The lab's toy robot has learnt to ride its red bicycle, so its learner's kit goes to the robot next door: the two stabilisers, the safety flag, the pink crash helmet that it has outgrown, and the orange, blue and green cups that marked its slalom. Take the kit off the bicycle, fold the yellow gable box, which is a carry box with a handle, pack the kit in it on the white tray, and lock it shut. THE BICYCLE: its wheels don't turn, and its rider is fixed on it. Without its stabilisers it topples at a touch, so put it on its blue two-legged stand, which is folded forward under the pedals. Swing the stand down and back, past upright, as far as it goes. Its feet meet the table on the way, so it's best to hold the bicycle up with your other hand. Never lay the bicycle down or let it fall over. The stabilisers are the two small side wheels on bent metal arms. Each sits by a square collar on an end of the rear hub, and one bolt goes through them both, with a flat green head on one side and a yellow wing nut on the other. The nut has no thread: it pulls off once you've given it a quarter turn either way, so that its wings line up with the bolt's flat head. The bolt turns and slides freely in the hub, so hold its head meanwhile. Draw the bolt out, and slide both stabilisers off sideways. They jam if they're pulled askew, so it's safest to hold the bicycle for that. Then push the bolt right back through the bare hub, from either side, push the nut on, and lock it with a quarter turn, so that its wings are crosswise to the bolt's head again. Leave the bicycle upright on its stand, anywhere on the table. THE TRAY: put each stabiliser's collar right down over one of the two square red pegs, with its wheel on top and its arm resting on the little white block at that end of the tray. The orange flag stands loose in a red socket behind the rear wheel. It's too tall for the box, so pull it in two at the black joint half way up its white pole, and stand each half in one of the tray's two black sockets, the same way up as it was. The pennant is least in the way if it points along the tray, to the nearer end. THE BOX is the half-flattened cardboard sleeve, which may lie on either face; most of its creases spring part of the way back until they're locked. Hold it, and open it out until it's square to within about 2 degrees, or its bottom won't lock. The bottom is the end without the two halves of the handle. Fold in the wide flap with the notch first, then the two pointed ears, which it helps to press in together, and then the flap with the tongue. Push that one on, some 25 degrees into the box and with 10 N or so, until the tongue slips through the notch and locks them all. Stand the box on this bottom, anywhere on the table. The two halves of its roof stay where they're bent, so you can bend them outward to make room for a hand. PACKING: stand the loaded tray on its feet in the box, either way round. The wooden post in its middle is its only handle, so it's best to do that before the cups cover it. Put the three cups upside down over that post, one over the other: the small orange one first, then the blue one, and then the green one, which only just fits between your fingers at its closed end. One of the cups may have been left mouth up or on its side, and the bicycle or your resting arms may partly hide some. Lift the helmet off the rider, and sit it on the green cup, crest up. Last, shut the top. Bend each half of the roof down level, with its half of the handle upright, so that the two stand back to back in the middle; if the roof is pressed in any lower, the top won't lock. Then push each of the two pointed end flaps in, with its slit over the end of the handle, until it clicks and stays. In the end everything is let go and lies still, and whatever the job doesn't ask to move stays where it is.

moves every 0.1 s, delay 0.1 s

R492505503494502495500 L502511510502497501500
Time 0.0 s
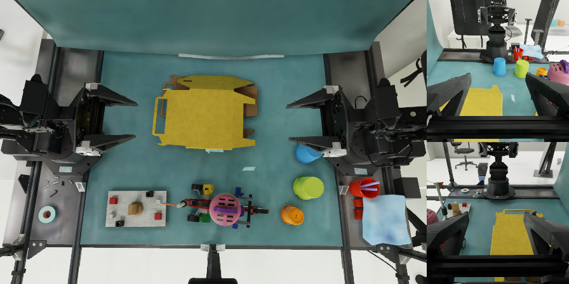C577 R540621287400506500500499600067 L456618288600503499499497400066

R483510506488503490500 L503522519505494503500
R477511508484505487500 L504530527506492504500
R476509510483506487500 L504531530506492504500
R476508510483507488500 L503533529505493505500
R476508509483507488500 L502533527505494506500
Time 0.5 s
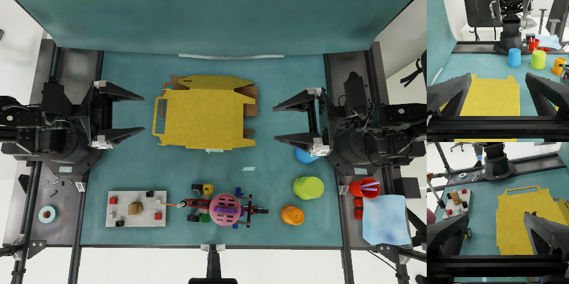C577 R532629289404527503508520598067 L457630298599508509508504400066

R476509508484508488460 L501533526504495507500
R475508506484508488460 L501533526503496507500
R475509504484509488460 L500533527502497507500
R475508503485509489465 L499533527501497507500
R475508501487509489477 L497532527500499507500
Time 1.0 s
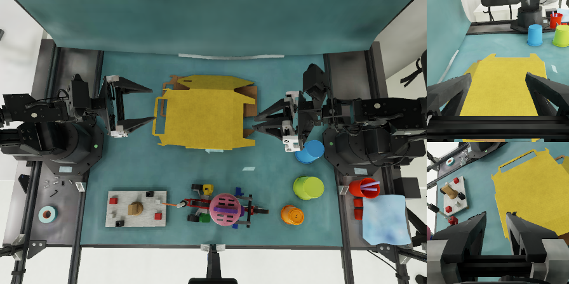C577 R522638291412548505528542586006 L458645309597518515513512402066

R475509500488509489494 L496532526499500507500
R475508497488508489500 L493532525499500507500
R474508496488509489500 L491532522499501507500
R474509495487511490500 L489532520499503507500
R474509494487511490500 L487531520499503507500
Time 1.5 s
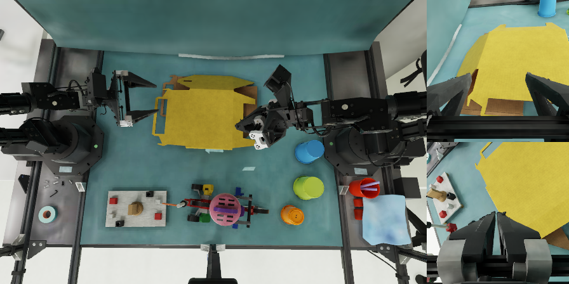C577 R512646291425566506551551569000 L456661319594531513509512401066

R474510493488512490500 L486530519499503507500
R473510492488512490500 L485530517499503507500
R473510490489513491500 L487531516498504505500
R473510490489513491500 L490531517497504504500
R474511488489514491500 L495531517496504502500
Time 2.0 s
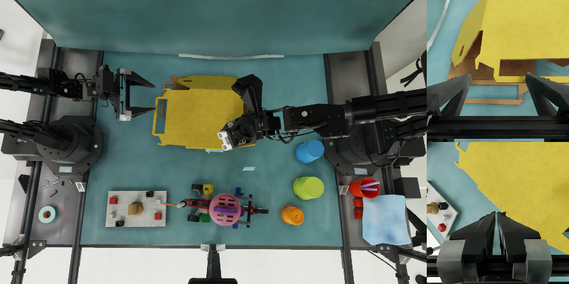C577 R502657288441580506573551546000 L450676326591541506502510401066

R474510487489514492500 L498530516495504502500
R474511486490514492500 L507526515495504500500
R474511485490515492500 L514522513495504498500
R482502490494509496500 L511512508497502498500
R484500490495508497500 L513509505498502498500
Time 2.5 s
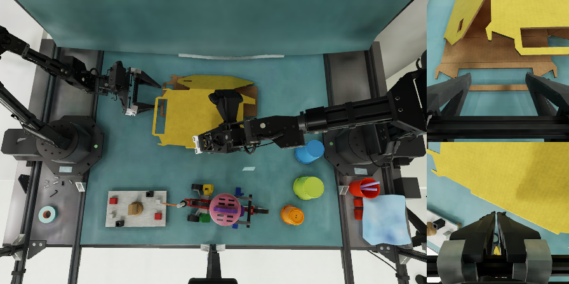C577 R492667283456590505588542520000 L452688332590543497496502400066

R484499491494509497500 L515507503
R484500491494510497500 L515506503500502498500
R488494493496506499500 L510502502
R490492494497505500500 L509501502
R490491495497505500500 L509500501
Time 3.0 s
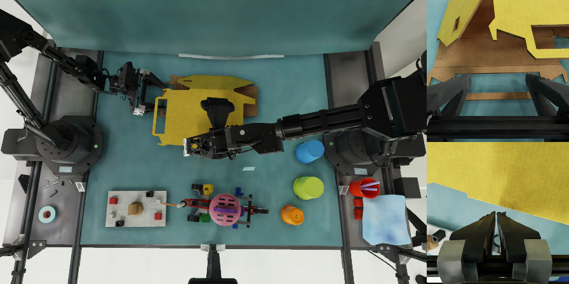C577 R489672280463593504593536507000 L457692333590542495494501400066

R490492494497504500500 L509499500
R491491494498504501500 L508498500
R491490495498504501500 L508498501
R491490495498503501500 L508499501
R491490495498503501500 L508499501
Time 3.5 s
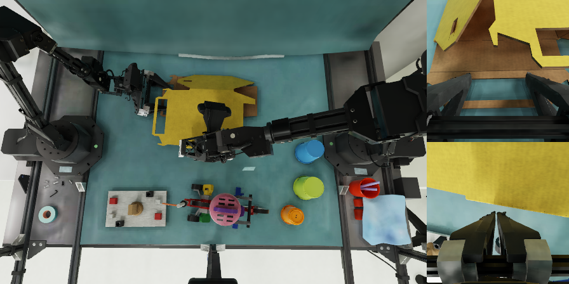C577 R486676278468595503595532498000 L460693332591542495494501400066

R492488496498503501500 L506498501
R494485497499501502500 L503497501
R495484497499500503500 L501496501
R496483499500500504500 L501495501
R495483499500500504500 L501496501
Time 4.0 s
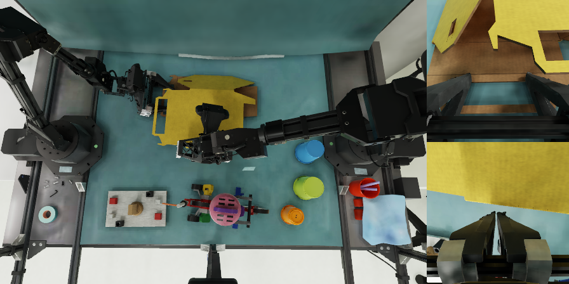C577 R485677277470595502595530495000 L462694332591542495494501400066

R496483499500500504500 L501496501
R496484499500500504500 L501496500
R497486500500500503500 L500496501
R498488500 L501496501
R499493500 L500497501
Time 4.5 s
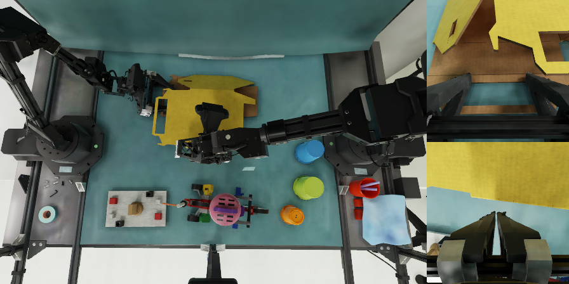C577 R484674277468595502594532495000 L462694333591542495494501400066

R499496500
hold
hold
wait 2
R496500499 L507500499499499500500
R492500499500500501500 L515500498498498500500
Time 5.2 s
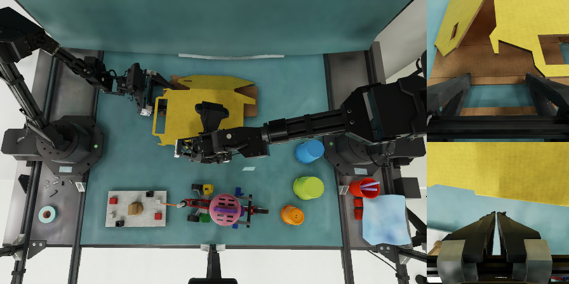C577 R483673277467594502594533495000 L462693333591541496494502400066

R494502498 L514501497
R498506499 L510502499
R496519499 L504505501499499502500
R492530501 L502508501
R489539501 L499513499498500504500
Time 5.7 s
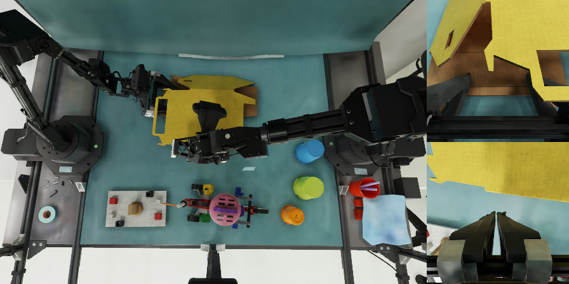C577 R481673277464593502593536495000 L466693332591542496495501400066

R489542501 L497517497498500505500
R493531502 L497515498498500504500
R498520502 L497514497498500504500
R500512508 L497514498498500504500
R501511515 L497514498498500504500
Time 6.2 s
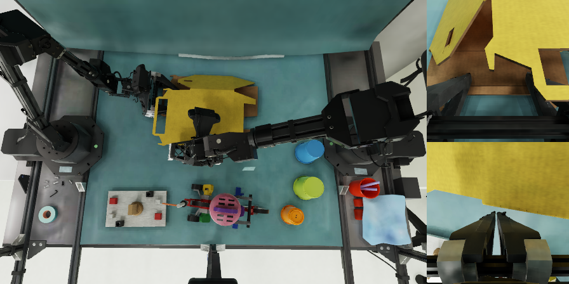C577 R478681276464593502593536495000 L466693332591541496495500400066

R502511520500502498500 L497514498498500504500
R502510523501503498500 L497514498498500504500
R503505522501502498500 L497513498498500505500
R504501522501501497500 L496514497498500505500
R505493527 L496514497498500505500
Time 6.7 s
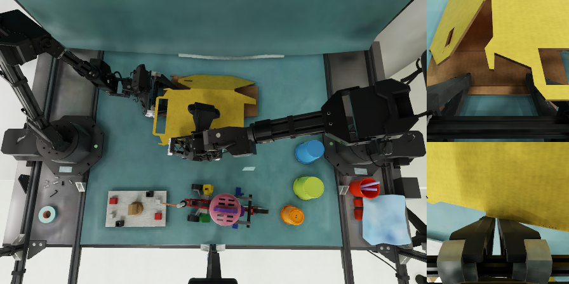C577 R477681280464593502593536495000 L466693332591541496495500400066

R505486533 L496514497498500505500
R505481538500502500500 L496514496498500505500
R505481541 L496514496498500505500
R505484541500502500500 L496514496498500505500
R505489538 L496515496498501505500
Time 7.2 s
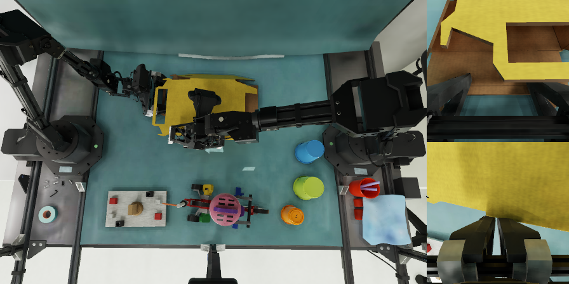C577 R479674288465594501594535496000 L466693332591541496496500400066

R504495530 L496515496498501505500
R503498526 L496514496498500505500
R503501524 L496514496498500504500
R504501524 L495514496498500505500
R504502521 L495514496498500505500
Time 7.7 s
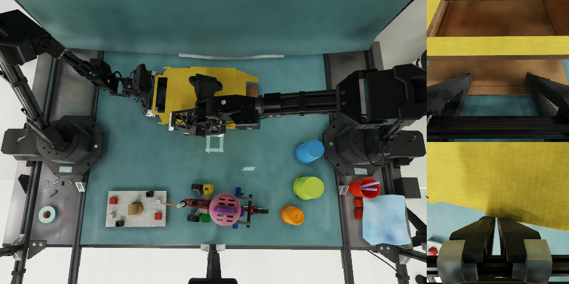C577 R480670296465594501593535496000 L466693332591541496496500400066

R503503520 L496514496498500505500
R503503519 L496514496498500505500
R503503520 L496514496498501505500
R503502520 L496514496498501505500
R503502520 L495514496498500505500
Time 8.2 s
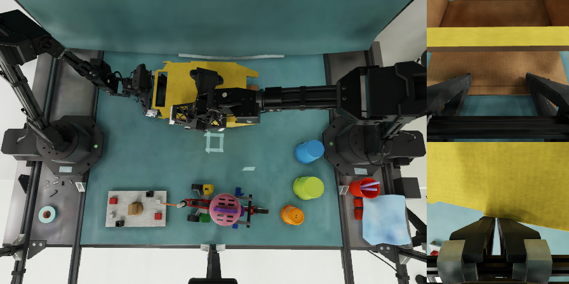C577 R480670300465594501594535496000 L466693332591541496496500400066

R503502516 L496514496498500504500
R502502513 L495515496498500505500
R502502510 L495514496498500505500
R502503509 L495514496498500505500
R502503509 L496514496498501505500
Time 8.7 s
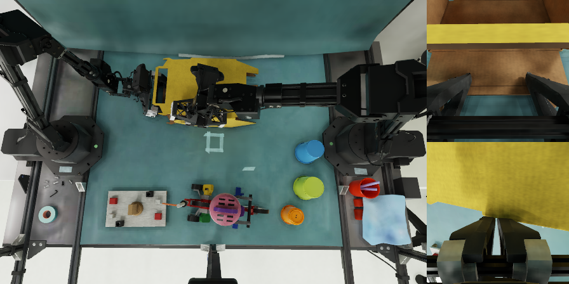C577 R480670302465594502594535495000 L466693332591541496496500400066

R502503509 L496514496498500505500
R501502508 L495514496498500505500
R501502505 L495514496498500505500
R501503502 L496514496498501505500
R500502500 L496514496498501505500
L495514496498500505500
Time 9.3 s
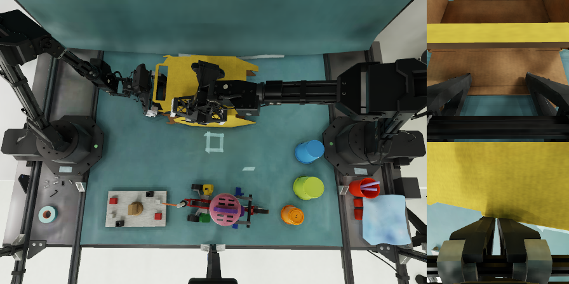C577 R481670304465594502594535494000 L466693332591541496496500400066

L495514496498500505500
R503497492500499500500 L496506497499500503500
R506493484 L498497499499500502500
R509490486502497501500 L497497499
R509488488505495503500 L496497499
R513487494509491506500 L482498500499500500500
R516485499513488508500 L468497501
R512488499510490506500 L471497504
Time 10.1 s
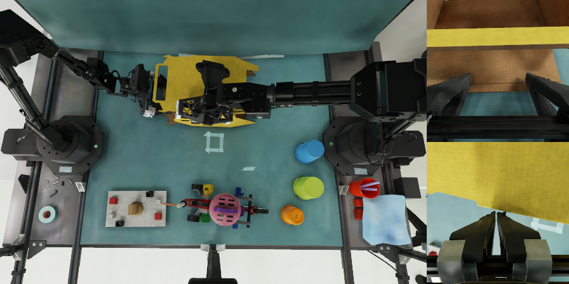C577 R484666303461592507592539502000 L463692331590543494494500400066

R513490502511489507500 L472496505
R517493505513487507500 L472495501500500499500
R520494512516486508500 L475487505501501499500
R522496516517486508500 L481480509
R520499517516488507500 L488472511501502500500
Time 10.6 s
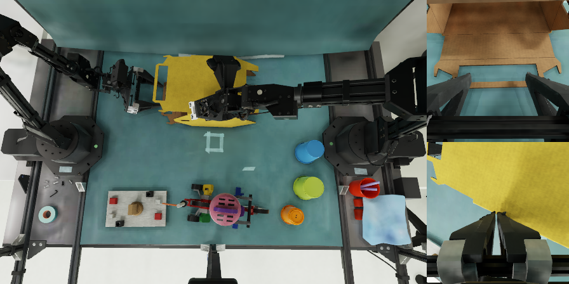C577 R492661309448583518583546530000 L451687334591541495494501400066

R518500515513489506500 L491467513
R516501512512490505500 L492465517503501501500
R511503507508493503500 L495476514503500501500
R512503506508492503500 L500476514
R515504508510491503500 L506470513501500501500
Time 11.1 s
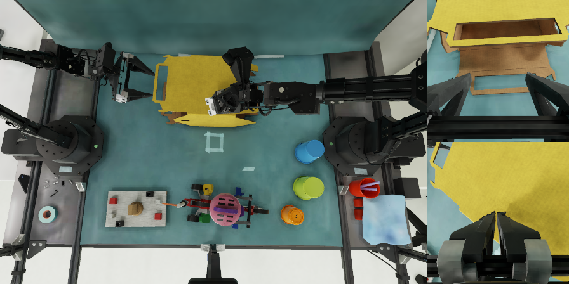C577 R498660315439575524575546548000 L448674338591542493492502400066

R516503510511491504500 L508466515
R517503510511490504500 L517469509501501502500
R518503509512488504500 L526473504499502504500
R517503507511489503500 L530476501499503505500
R516504506510490503500 L535482500499502506500
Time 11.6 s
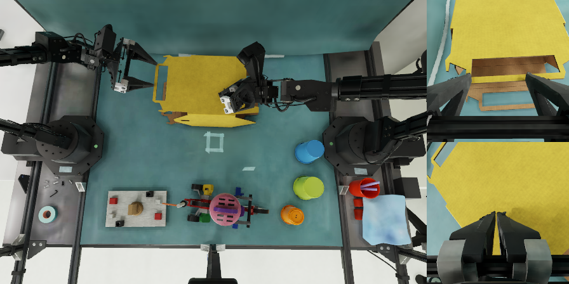C577 R505659322430566527563540566000 L455661339588546490489500401066

R517505505510490503500 L538488500499501507500
R517505506510489503500 L543490499499501507500
R512505502506492502500 L531493501500500505500
R513506502506492502500 L531497502501499505500
R515507501507491502500 L536501504501497507500
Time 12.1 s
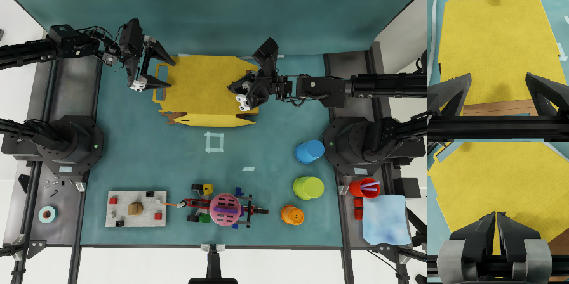C577 R511658325423558526552533579000 L468657336583554488488497401066

R518507503509490502500 L544502501501497508500
R513507501505493501500 L533501500502499505500
R514509501505493501500 L532503498503498504500
R517510500507491501500 L535505499503496505500
R521510502509489502500 L542507494503496507500
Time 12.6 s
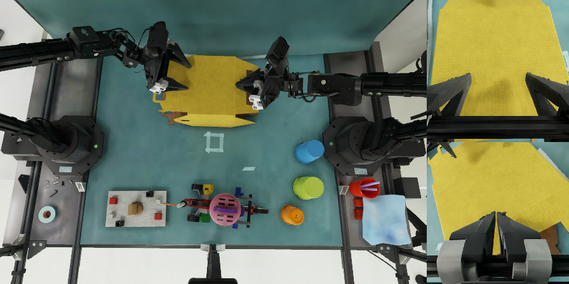C577 R517658328418552524541524588000 L480658334578561491491497400066

R514509500505493501500 L532504494503498504500
R519510500507491501500 L523503497503499502500
R526511499510487501500 L518504502502498501500
R522511500507491501500 L514502504502497501500
R521511499506492501500 L511504502
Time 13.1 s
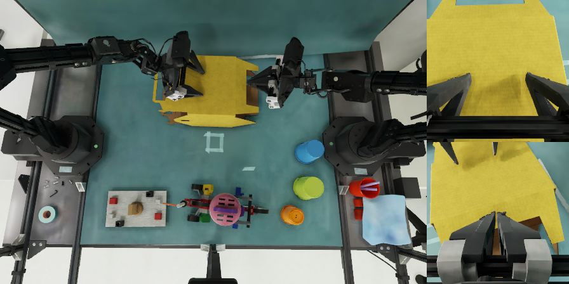C577 R527659331413545520527509596000 L490662331574567494493499400066

R519511494507490501500 L509505502501499500500
R521510496507491501500 L507506503
R516509497504494501500 L506505503
R508509494500496500500 L505507502500499501500
R503509493497498499500 L504509502
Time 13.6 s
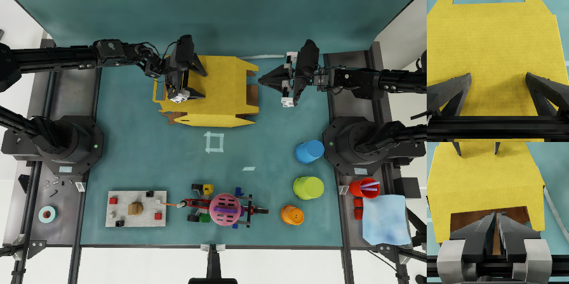C577 R534660332410540516516497599000 L491663330574567494492499400066

R501509494496499499500 L504511502
R501509494496500499500 L503513501499499502500
R501509495496500499500 L501516500499499503500
R501509495496500499500 L500518500499499503500
R500507495497500499500 L500520500499499503500
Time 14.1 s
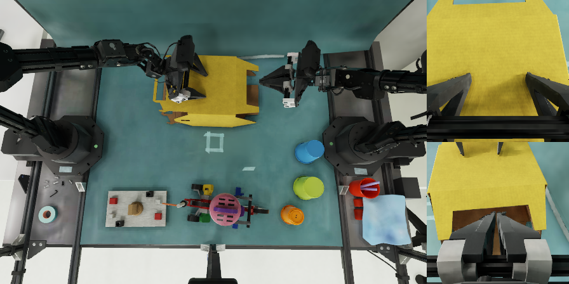C577 R534661331410541515515498599000 L492664330574567495493500400066

R500506496 L500519499499500504500
R499504498 L499518499499500504500
R499503498 L499518499499500504500
L499518499499500504500
L499518499499500504500
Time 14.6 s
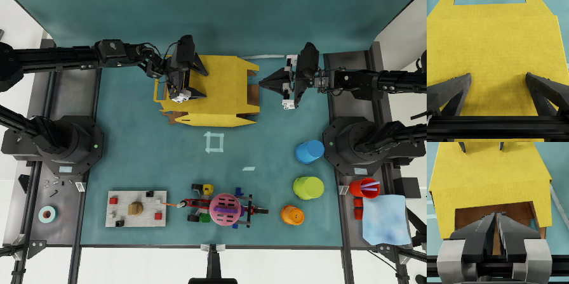C577 R534662330410541514515500599000 L492664331575566495493500400066

L499518499499500504500
L499518499499500504500
L499518499499500504500
L499518500499500504500
L499518499499500504500
R485499501500496500500 L499518499499500504500
R470500501500491500500 L499518499499500504500
R464497502500489500500 L499518499499500504500
R473498503500493501500 L499518499499500504500
R483498503501496501500 L499518499499500504500
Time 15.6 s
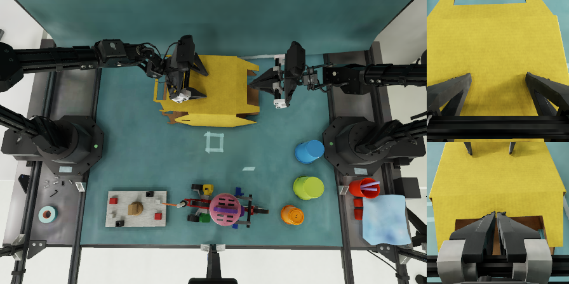C577 R525664330410543505506501600000 L492664331575566495493500400066

R488506503 L499518499499500504500
R489512503 L499518500499500504500
R487515503 L499518499499500504500
R484513502 L499518499499500504500
R481510502 L499518499499500504500
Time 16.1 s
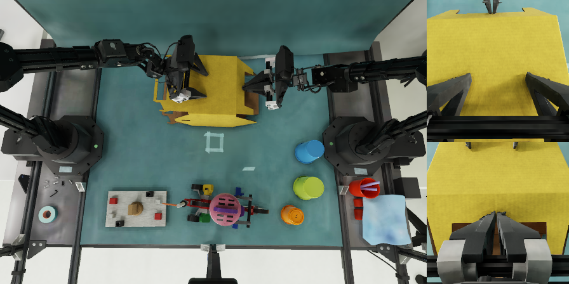C577 R521671330410544504504500600000 L492664331575566495493500400066

R480509502 L499518499499500504500
R497506495 L499518500499500504500
R512503490 L499518499499500504500
R521502488 L499518499499500504500
R516499492 L499518499499500504500
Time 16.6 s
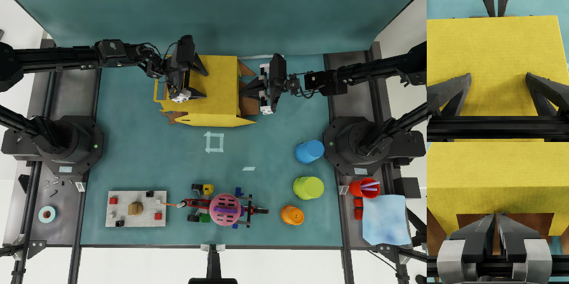C577 R521676327410544502503501600000 L492664331575566495493500400066

R515497496 L499518499499500504500
R514497496 L499518499499500504500
R514496496 L499518500499500504500
R512497497 L499518500499500504500
R511496498 L499518499499500504500
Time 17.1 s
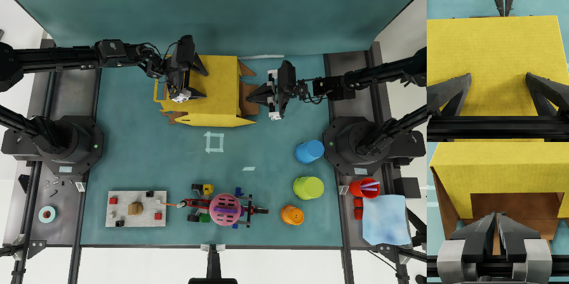C577 R527677324410543502503501600000 L492664331575566495493500400066

R510496499 L498519499499500504500
R509496499 L499518499499500504500
R509496498 L499518499499500504500
R508497498 L499518499499500504500
R506497500 L499518499499500504500
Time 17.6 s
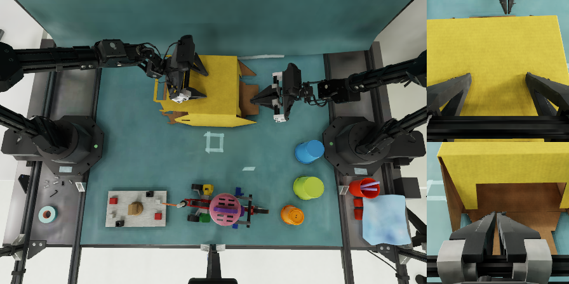C577 R530678322410543503503501600000 L492664331575566495493500400066

R503496501 L499518499499500504500
R502495502 L499518499499500504500
R502495502 L499518500499500504500
R502496502 L499518499499500504500
R502496502 L499518499499500504500
R501497501 L499518499499500504500
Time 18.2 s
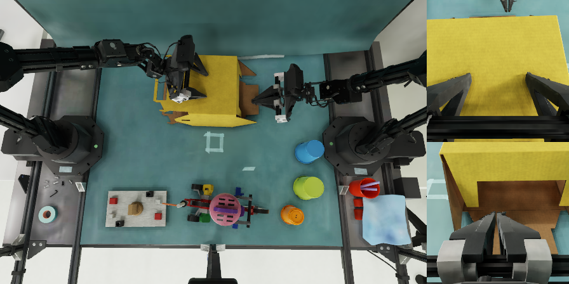C577 R531677322410543503504501600000 L492664331575566495493500400066

R501498500 L499518499499500504500
L499518499499500504500
L499518499499500504500
L499518499499500504500
L499518499499500504500
R499501485 L499518500499500504500
R497502470 L499518499499500504500
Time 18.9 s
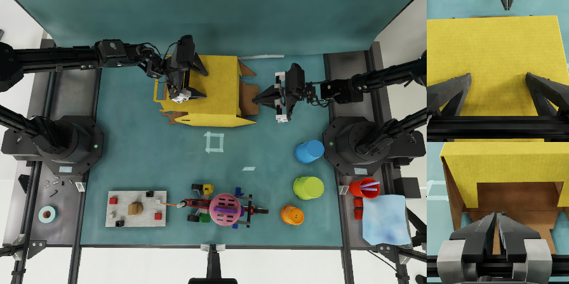C577 R531677322409542505505500600000 L492664331575566495493500400066

R496502457 L499518499499500504500
R497502467 L499518499499500504500
R498503469 L499518499499500504500
R498504467 L499518499499500504500
R498504468 L499518499499500504500
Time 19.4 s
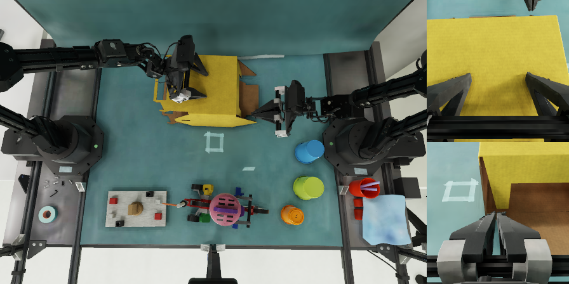C577 R530677307409541504505500600000 L492664331575566495493500400066

R497506478 L499518499499500504500
R497508489 L499518499499500504500
R496515492 L499518499499500504500
R495519493 L499518499499500504500
R494517499 L499518499499500504500
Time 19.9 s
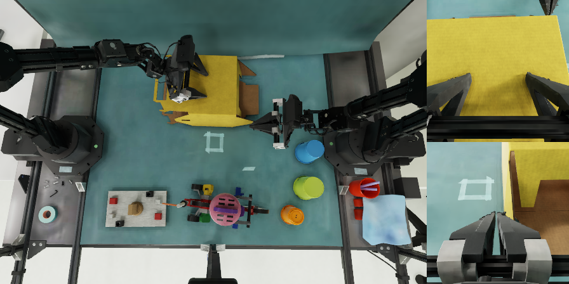C577 R529681301409542504505500600000 L492664331575566495493500400066

R493512504 L499518499499500504500
R490507518500498499500 L499518499499500504500
R489505532 L499518499499500504500
R492504527 L499518500499500504500
R486504525 L499518499499500504500
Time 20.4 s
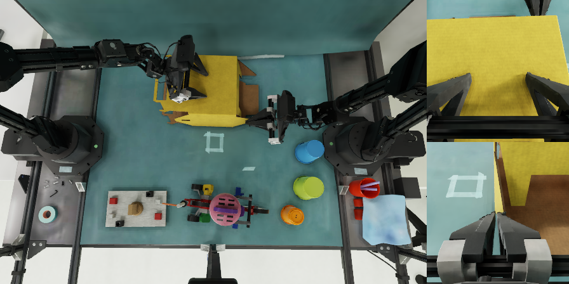C577 R526684310409542504504500600000 L492664331575566495493500400066

R478503523 L499518499499500504500
R480502521 L499518499499500504500
R487501515 L499518499499500504500
R491501510 L499518499499500504500
R494500510 L499518499499500504500
